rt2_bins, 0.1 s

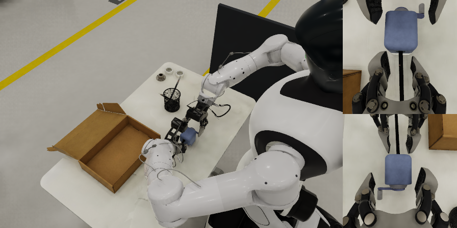R 389 -25 78, 2 74 -67, 100 -3 0, 84. L 397 42 53, -3 -75 -66, -100 3 1, 43. Camera 47 666 1126, 35 -54 -77, -84 -54 0

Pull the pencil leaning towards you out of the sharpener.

0 128 131 126 128 128 127 86 127 130 129 122 128 126 187
